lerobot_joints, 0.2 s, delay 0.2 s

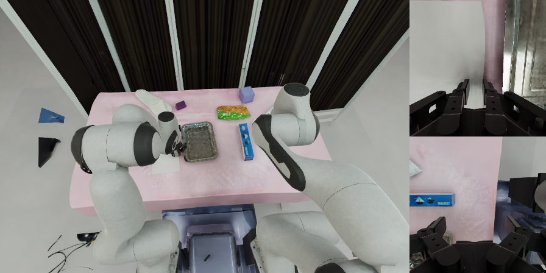R joints 1 -41 1 -154 0 112 44, 324 -243 312, -1 -1 -100, -100 -3 1, 85. L joints 6 21 -13 -140 10 159 -65, 470 172 24, -2 -2 -100, 6 -100 1, 21. Camera -104 45 1101, 53 -3 -85, -6 -100 -1
{"right_j1.pos": 0.5, "right_j2.pos": -41.5, "right_j3.pos": 1.0, "right_j4.pos": -154.2, "right_j5.pos": 0.2, "right_j6.pos": 112.2, "right_j7.pos": 44.2, "right_grip.pos": 100, "left_j1.pos": 5.6, "left_j2.pos": 21.0, "left_j3.pos": -12.8, "left_j4.pos": -139.8, "left_j5.pos": 10.5, "left_j6.pos": 159.0, "left_j7.pos": -64.8, "left_grip.pos": 24}

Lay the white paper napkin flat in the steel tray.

{"right_j1.pos": 0.5, "right_j2.pos": -41.5, "right_j3.pos": 1.0, "right_j4.pos": -154.2, "right_j5.pos": 0.2, "right_j6.pos": 112.2, "right_j7.pos": 44.2, "right_grip.pos": 100, "left_j1.pos": 3.7, "left_j2.pos": 23.3, "left_j3.pos": -11.0, "left_j4.pos": -138.1, "left_j5.pos": 12.6, "left_j6.pos": 160.6, "left_j7.pos": -67.8, "left_grip.pos": 0}
